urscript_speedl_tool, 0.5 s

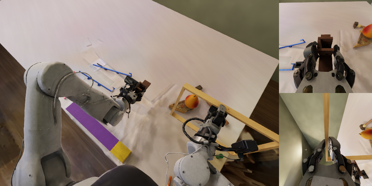R 287 484 223, 61 0 80, -1 100 0, 10. L 2 735 457, 55 33 77, 81 2 -59, 48. Camera 868, 0 86 50, 100 0 0

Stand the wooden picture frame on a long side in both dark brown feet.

speedl(in_tool([0.000, 0.000, 0.000, 0.00, 0.00, 0.00]), a=5) # right
rq_move(255) # right
speedl(in_tool([-0.111, 0.168, 0.022, 0.01, -0.01, 0.00]), a=5) # left
rq_move(246) # left
